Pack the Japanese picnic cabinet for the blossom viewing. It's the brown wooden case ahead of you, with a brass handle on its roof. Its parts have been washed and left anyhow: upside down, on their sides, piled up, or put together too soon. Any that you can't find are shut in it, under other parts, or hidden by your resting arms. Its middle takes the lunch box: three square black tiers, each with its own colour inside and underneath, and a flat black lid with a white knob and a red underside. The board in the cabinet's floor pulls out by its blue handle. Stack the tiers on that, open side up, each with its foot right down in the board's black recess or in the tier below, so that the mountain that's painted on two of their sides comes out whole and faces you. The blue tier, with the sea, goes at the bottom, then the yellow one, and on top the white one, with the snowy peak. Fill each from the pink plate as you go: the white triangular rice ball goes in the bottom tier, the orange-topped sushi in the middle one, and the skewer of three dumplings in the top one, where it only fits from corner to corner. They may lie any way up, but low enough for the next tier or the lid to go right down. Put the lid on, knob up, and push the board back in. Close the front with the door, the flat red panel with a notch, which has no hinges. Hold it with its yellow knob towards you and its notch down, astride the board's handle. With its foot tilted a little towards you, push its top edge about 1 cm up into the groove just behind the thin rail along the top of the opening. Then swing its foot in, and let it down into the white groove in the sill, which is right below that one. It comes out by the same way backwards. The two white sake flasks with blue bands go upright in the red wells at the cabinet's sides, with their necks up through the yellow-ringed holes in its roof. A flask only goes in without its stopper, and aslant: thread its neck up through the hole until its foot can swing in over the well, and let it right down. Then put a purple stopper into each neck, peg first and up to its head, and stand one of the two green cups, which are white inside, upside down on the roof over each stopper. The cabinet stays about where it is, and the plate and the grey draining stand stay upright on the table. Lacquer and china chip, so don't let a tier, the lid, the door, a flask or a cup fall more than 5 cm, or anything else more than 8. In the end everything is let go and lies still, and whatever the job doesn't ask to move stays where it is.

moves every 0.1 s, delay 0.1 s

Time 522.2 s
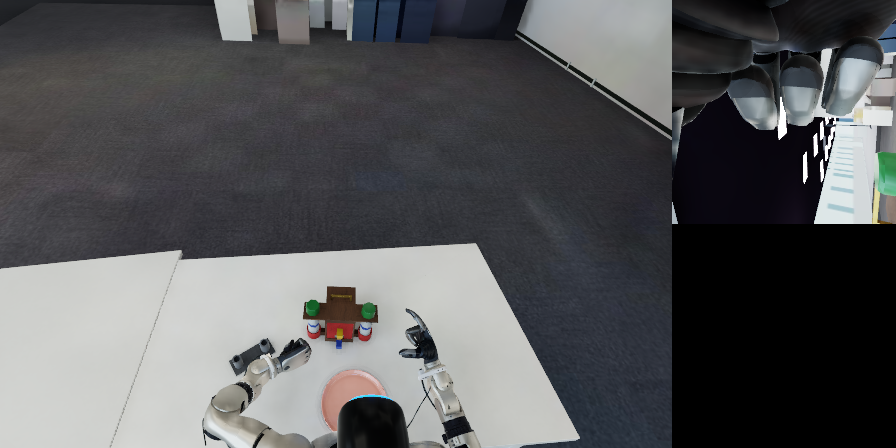C547 R546711360405472513480522405084e581731289 L478750370503559580600499497026e444707309

done
